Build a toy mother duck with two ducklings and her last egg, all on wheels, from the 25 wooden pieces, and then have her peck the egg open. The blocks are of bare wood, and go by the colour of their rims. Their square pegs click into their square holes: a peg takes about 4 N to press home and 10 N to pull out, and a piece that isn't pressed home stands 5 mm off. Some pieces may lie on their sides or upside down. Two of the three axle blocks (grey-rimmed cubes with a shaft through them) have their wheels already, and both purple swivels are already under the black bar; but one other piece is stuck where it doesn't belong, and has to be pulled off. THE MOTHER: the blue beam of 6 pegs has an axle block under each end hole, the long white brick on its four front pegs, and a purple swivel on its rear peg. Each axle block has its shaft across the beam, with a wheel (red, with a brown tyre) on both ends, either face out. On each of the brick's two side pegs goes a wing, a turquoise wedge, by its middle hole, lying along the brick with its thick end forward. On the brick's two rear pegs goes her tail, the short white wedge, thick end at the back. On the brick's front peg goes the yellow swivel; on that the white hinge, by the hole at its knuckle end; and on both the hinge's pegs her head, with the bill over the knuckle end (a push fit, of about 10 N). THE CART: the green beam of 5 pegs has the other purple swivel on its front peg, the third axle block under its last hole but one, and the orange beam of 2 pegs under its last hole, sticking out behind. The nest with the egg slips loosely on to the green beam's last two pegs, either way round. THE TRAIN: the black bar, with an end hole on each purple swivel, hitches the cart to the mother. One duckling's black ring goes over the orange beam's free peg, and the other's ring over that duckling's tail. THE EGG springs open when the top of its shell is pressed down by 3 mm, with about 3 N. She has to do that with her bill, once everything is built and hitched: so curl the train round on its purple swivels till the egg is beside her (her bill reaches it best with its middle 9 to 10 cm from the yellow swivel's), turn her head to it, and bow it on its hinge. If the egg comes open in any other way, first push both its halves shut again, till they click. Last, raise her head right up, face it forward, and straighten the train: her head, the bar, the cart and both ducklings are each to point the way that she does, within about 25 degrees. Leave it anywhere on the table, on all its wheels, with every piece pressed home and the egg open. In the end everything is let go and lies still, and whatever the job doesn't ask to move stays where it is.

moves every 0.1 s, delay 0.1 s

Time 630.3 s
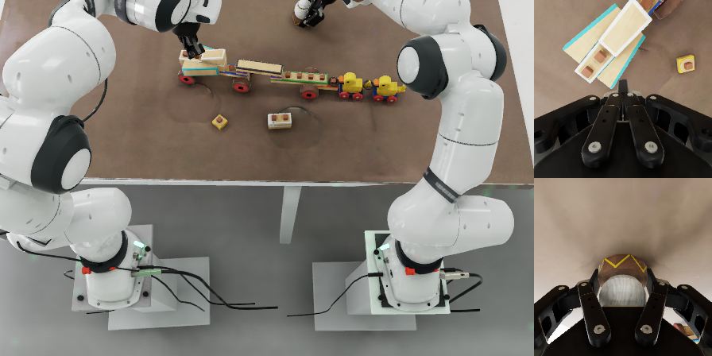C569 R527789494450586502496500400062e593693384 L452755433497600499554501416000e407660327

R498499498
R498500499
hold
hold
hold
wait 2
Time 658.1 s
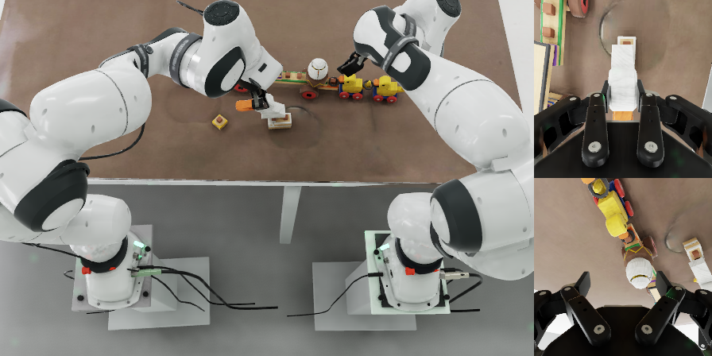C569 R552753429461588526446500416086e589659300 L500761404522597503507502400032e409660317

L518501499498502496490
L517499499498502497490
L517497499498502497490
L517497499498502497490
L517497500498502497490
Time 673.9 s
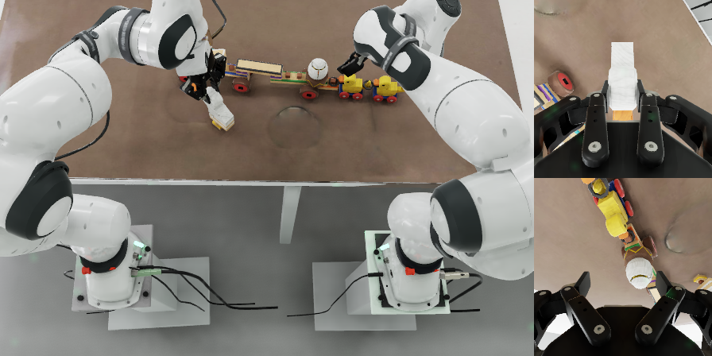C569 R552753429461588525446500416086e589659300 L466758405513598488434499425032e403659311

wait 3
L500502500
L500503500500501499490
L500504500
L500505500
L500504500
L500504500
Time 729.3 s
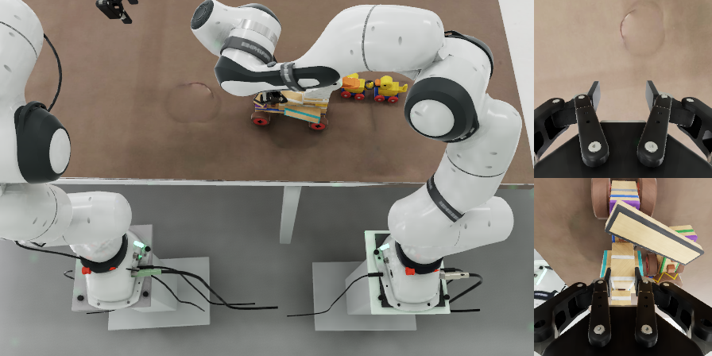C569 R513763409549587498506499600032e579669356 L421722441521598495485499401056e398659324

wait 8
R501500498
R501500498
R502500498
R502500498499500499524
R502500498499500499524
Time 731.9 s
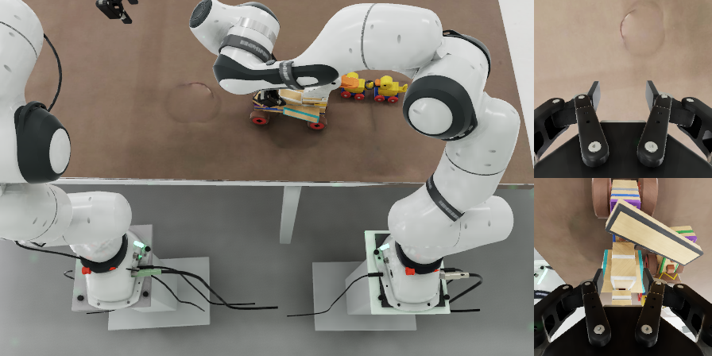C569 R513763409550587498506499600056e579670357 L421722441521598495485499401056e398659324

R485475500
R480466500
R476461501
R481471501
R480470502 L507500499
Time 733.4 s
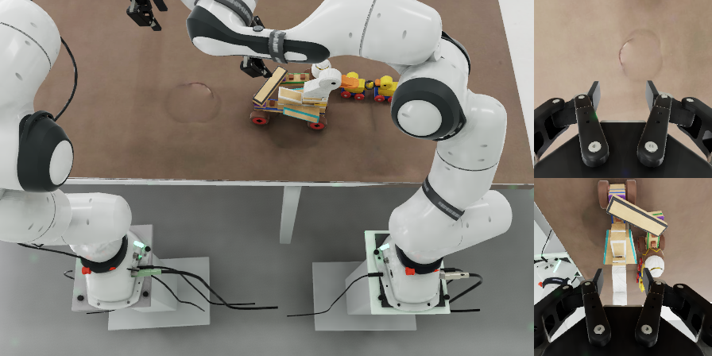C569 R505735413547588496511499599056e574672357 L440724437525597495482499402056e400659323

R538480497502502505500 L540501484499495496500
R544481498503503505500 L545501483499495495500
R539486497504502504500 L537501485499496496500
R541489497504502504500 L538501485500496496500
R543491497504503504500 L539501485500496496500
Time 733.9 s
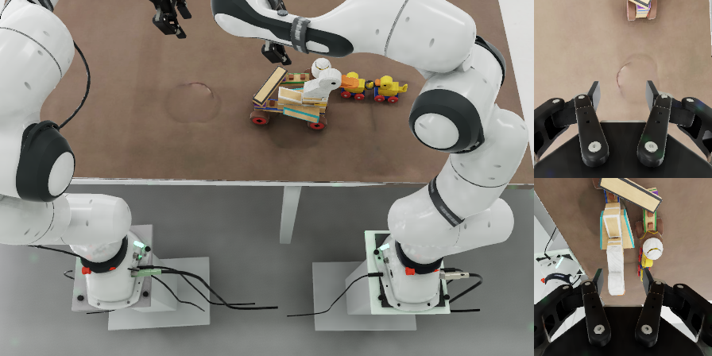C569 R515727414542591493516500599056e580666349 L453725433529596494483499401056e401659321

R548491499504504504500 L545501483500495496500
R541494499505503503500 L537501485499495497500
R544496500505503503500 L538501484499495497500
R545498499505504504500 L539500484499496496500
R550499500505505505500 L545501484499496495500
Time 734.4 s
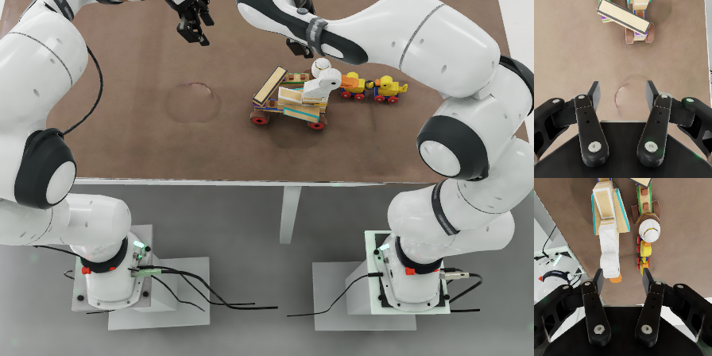C569 R529722416536593493521499598056e584660334 L468726428532595495485500401056e402659320

R543499500505504504500 L536501486499496496500
R545500500505504504500 L538501486499496496500
R545501500505505505500 L541502487499495496500
R549502501505506506500 L547502486499495495500
R541503500505505505500 L539502488498496496500
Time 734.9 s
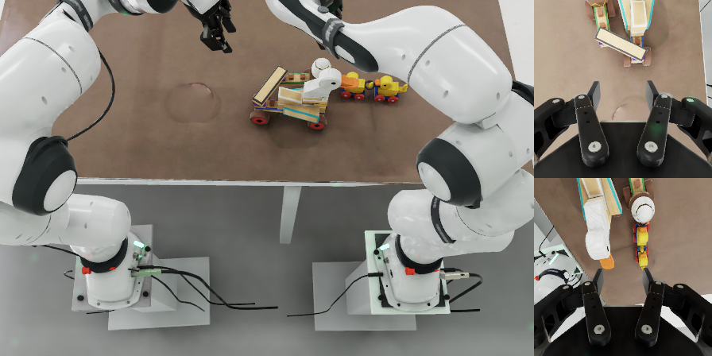C569 R544720418531595493527499596056e584658322 L482727423536593496486501401056e403659319

R543503500505505505500 L540503488498496496500
R543504500505505506500 L542503489497496496500
R548505500505505507500 L549504489497496495500
R540505499505504506500 L542504491497497495500
R541505499505504506500 L545505491497497495500
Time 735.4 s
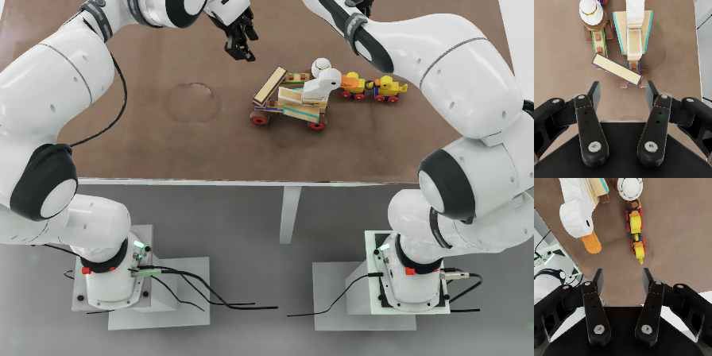C569 R559720420525596493533499594056e585658315 L495728418539592497488502401056e404659319

R541506499505505506500 L547504492497497495500
R546507500505505506500 L552503490496497495500
R538507499505504506500 L545502492496497495500
R539508499505505506500 L547501492496497495500
R540509499506505506500 L549501493496497495500
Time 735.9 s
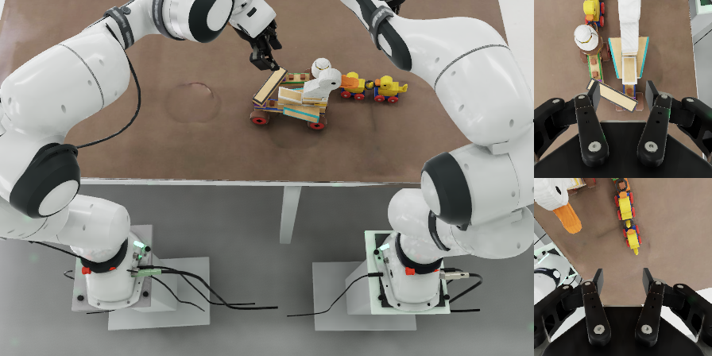C569 R573721422520598493538499592056e586658311 L509730413542591498489503401056e406659321

R545510500506506507500 L554501492496497494500
R536509498505504506500 L545501494496498495500
R537512498505504506500 L541503495496498496500
R537514499506505506500 L538505497496498497500
R542517500506505507500 L539506497497497497500
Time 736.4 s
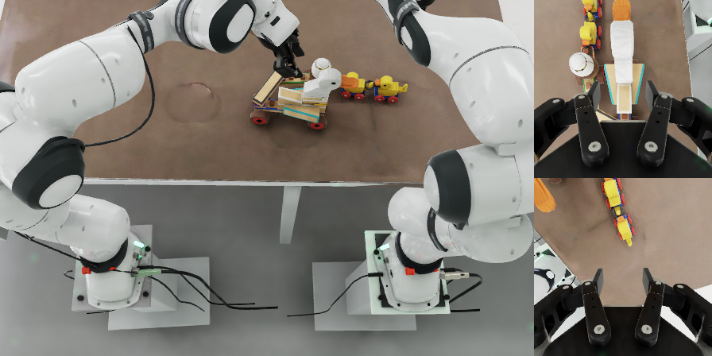C569 R587724424514599494544500590056e588658309 L522731409546589497490502401056e408660326

R533514498505504506500 L532505499498498498500
R534516498505504506500 L525505501498498499500
R534518499506505506500 L519505503
R536520500506505506500 L516504505
R531518499505504505500 L514503505
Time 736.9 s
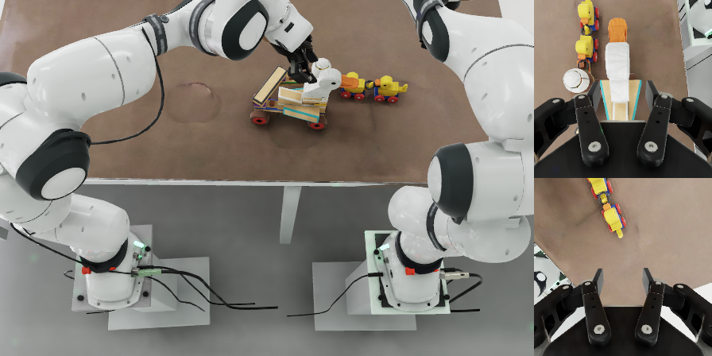C569 R600729426508600495549500587056e589657309 L530733407548587496490501400056e410661330

R528516499505504505500 L512502505
R523514500505504505500 L511501505
R520514501505503505500 L509500505
R519513501504503505500 L509499504
R516512502504502504500 L508499504
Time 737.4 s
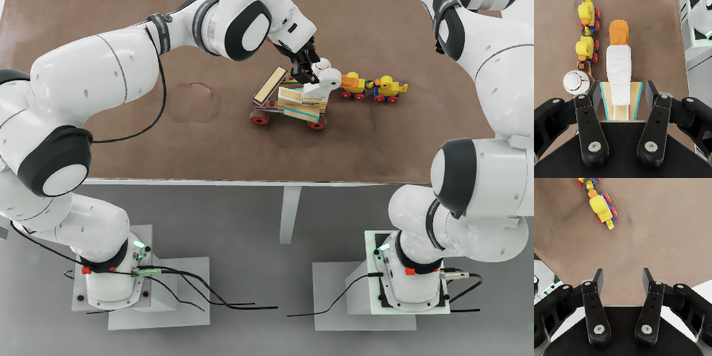C569 R610734426504600497553500585056e590657310 L531734407548588496491501400056e410661331

R513511502504502504500 L506500503
R511510502504502504500 L503501502
R510509502504502504500
R511508502504502503500
R511508502504501503500 L499499498
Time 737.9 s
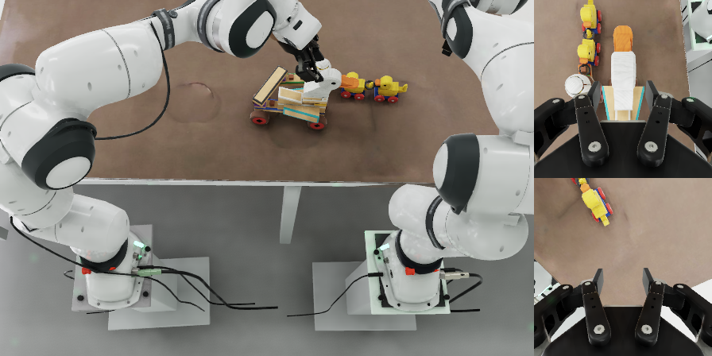C569 R615736427502600498555501584056e591657311 L533734408548587496492500400056e411662334

R509507501503501503500 L498499498
R506507501503501503500 L498499499
R504505501503501503500 L498499499
R502504501504501502500 L497499499
R502504501504500502500 L498499499
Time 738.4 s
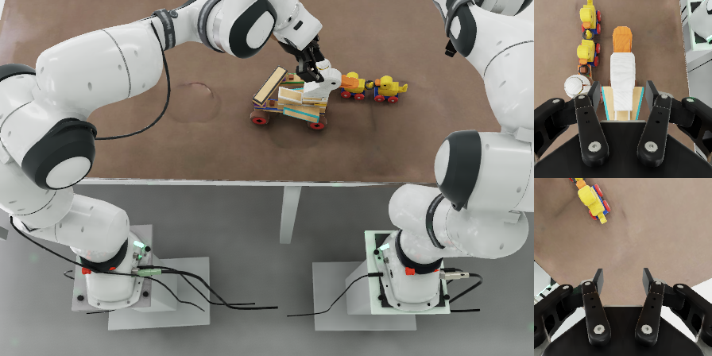C569 R617737427502600497555501583056e592657311 L534734408548587496492500400056e411662334

R502503501504500502500 L498499499
R502503499503500502500 L498499499
R501502497 L498499499
R500500496 L498499499
R499498496 L498499499
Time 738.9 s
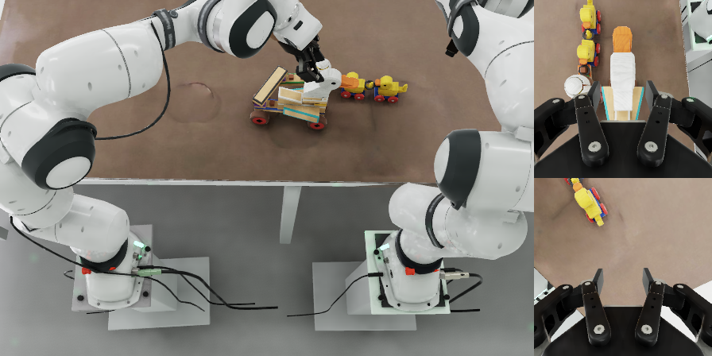C569 R618739428499600500555501583056e591657311 L534734408548587496492500400056e411662334

R498497496 L498499499
R498497497 L498499499
R499498498 L498500499
L498501499
L498502500
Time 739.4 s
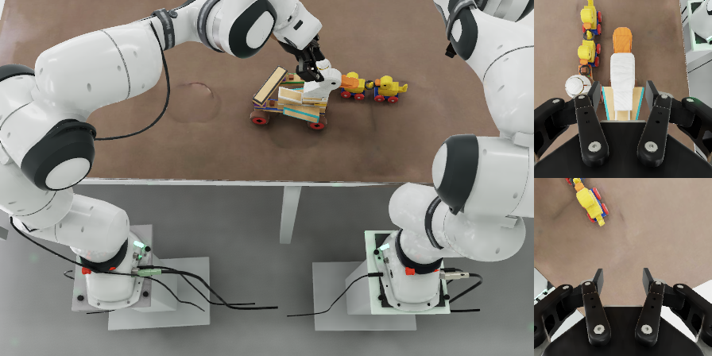C569 R617738427500600501555499583056e591657310 L534733408548587496492500400056e411662334

L498502500
L498502500
L498501500
hold
hold
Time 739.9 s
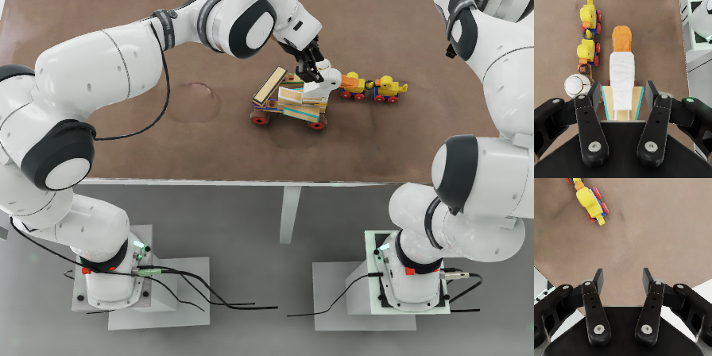C569 R617738427500600501555499583056e590657309 L533734408548588496492500400056e411662334

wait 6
L500503501
L501506500
L505511500500499499500
L508515501
L509514501
L512514500
R500499502 L514513499
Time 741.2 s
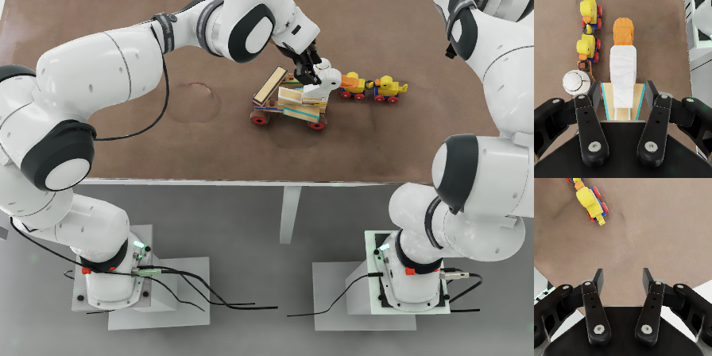C569 R617739427499600501555500583056e591657310 L532737408548588497493500400056e411662333

R500499502 L516512499
R500499502 L517513500
R500499501 L517512501
L518512501
L519512501
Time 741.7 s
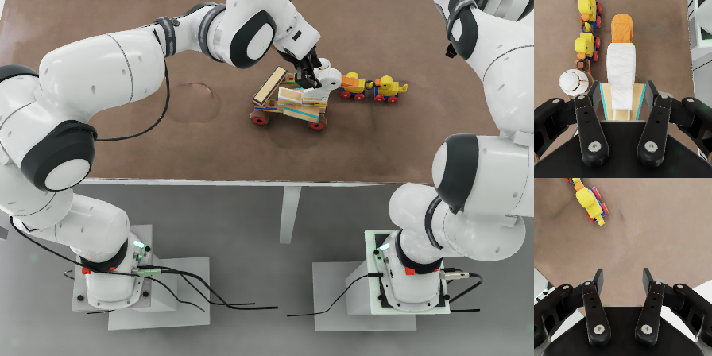C569 R617738427499600501555500583056e591657310 L533740408547588498494501400056e411662334

L518511501
L517509501
L516507501
L515506501
L515505501
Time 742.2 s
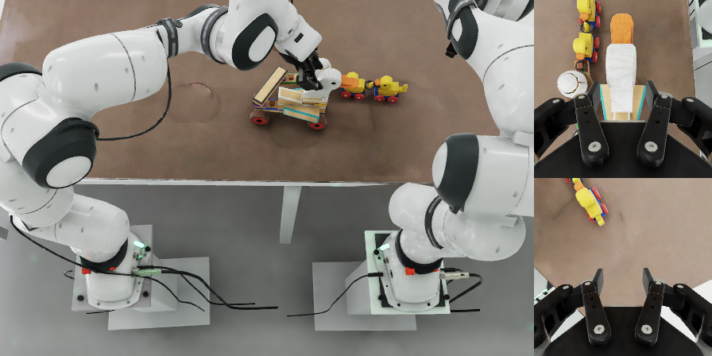C569 R617738427499600501555499583056e591657310 L534741408547588498494501400056e412662335

L514504501
L511502502
L507500503
L504498503499500499460
L501497501500500500460
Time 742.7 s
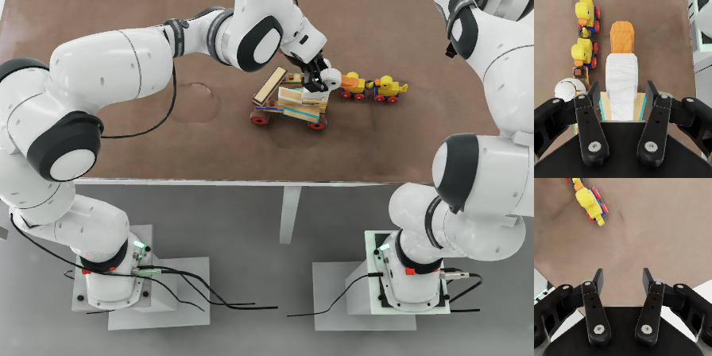C569 R617738427499600501555499583056e591657310 L537743408549587497493500400055e413663338

L499498500500500500460
L498498498500500501463
L497499498500500501468
L497499498500500501468
L497499498500500501468
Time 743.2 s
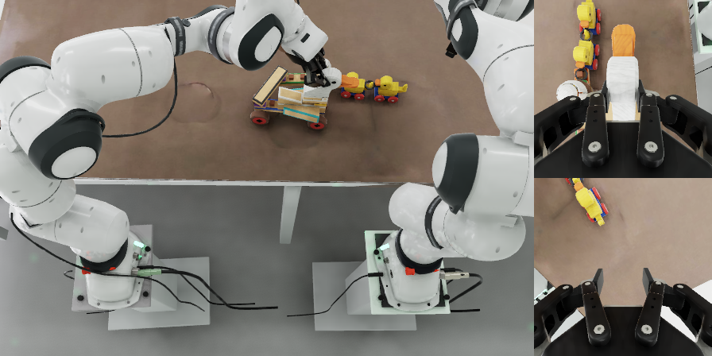C569 R617738427499600501555499583056e591657310 L538743408549587497493500400032e414663339

L497499498
L497499498
L497499498
L497499498
L497499498
L498499499
L498499499
L498499499
L498499499
L498499500
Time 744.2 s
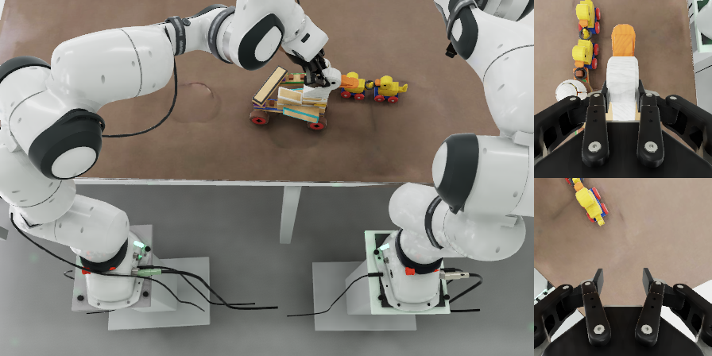C569 R617738427499600501555499583056e591657310 L538743408548587496493500400032e414663339

L498499500
hold
hold
hold
hold
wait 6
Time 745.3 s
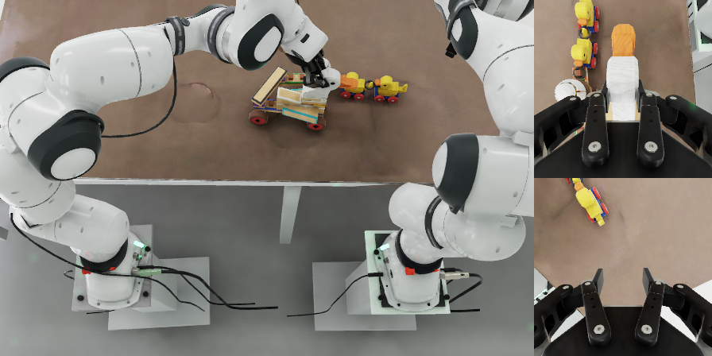C569 R617738427499600501555500583056e591657310 L537743408548588496493500400032e413663338

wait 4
L502500500500498499490
L502500499500495500490
L502500499500489500490
L502500499501484501490
L503501499501479502490
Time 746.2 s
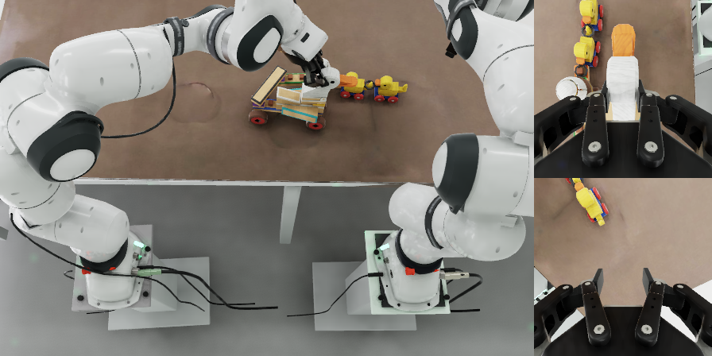C569 R617738427499600501555500583056e591657310 L537743408548588499500499400032e413663338

L503501498501476502490
L503500498500475502490
L503500498500475502490
L503501499500474501490
L503501500500474501490
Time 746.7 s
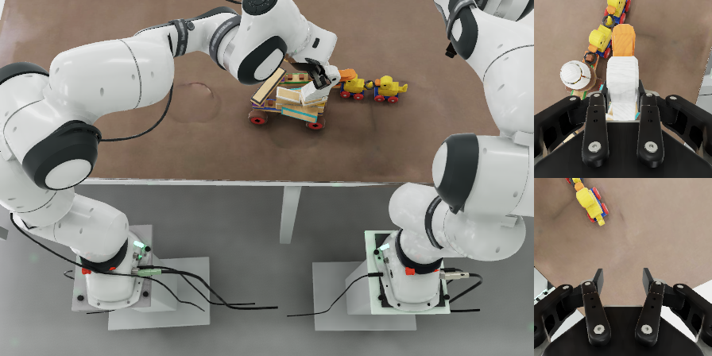C569 R617738427499600501555500583056e591657310 L537743409543589513531499405032e413662335

L502501500500474501490
L502501500500474501490
L502501500499474501490
L502501501499475501490
L501501501498475502490
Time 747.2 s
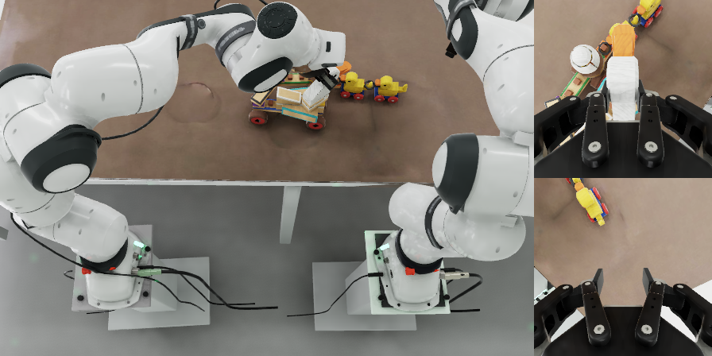C569 R617738427499600501555500583056e591657310 L537743409535590527562500422032e413662334

L502501502498474502490
L503501503497474502490
L505501504497474502490
L506503505496475502490
L508505506496475502490
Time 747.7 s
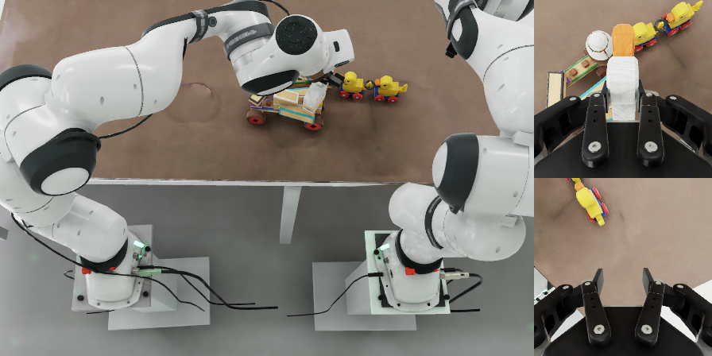C569 R617738427499600501555500583056e591657310 L534742409522590537585500448032e414662333

L510507507496475501490
L511508507496475501490
L511508508494477501490
L511508509492480502490
L512509512488485503490
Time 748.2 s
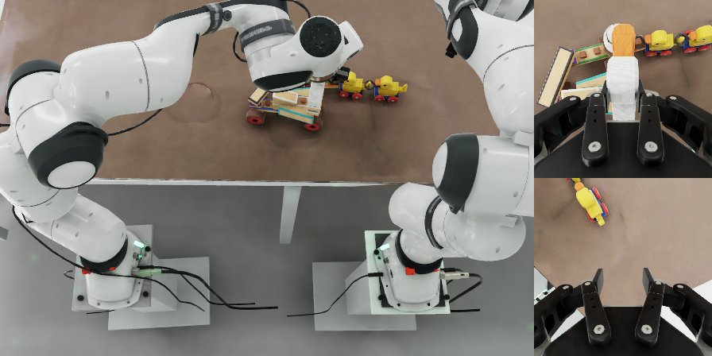C569 R617738427499600501555500583056e591657310 L533741409510592538598499479032e418664337

L512510514484490503490
L513512515479495503490
L514513513475498502490
L515514511475501501490
L515514510475503501490
